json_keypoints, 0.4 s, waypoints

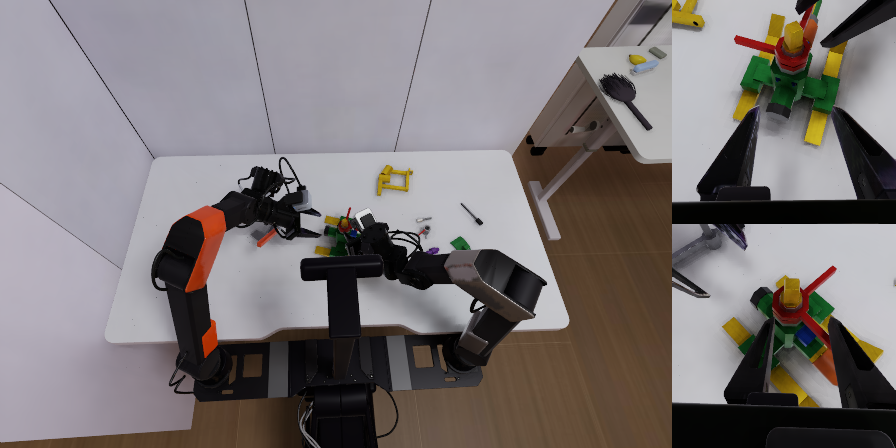R 292 -53 103, 77 38 -51, 45 -90 0, 43. L 314 41 101, 1 -82 -57, -100 -1 0, 58. Camera -144 24 921, 49 -3 -87, -5 -100 1
{"right": {"points": [199.4, -98.7, 163.5, 278.0, -24.5, 102.6, 305.9, -80.8, 102.5]}, "left": {"points": [312.6, 139.7, 169.9, 274.7, 40.7, 101.3, 353.2, 41.8, 101.3]}}

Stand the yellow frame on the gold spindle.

{"right": {"points": [231.7, -146.3, 171.9, 323.9, -99.8, 107.0, 334.3, -141.9, 106.1]}, "left": {"points": [312.4, 139.8, 169.9, 273.9, 40.7, 101.4, 354.0, 42.0, 101.3]}}
